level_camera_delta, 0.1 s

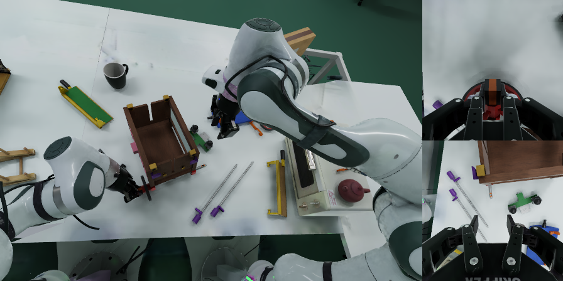R 135 591 327, -5 98 -17, -33 14 93, 51. L -115 814 170, 43 90 -8, -41 28 87, 23. Camera 868, 17 89 43, 98 -19 0

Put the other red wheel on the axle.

R532494531504503490501 L492510494499501501478
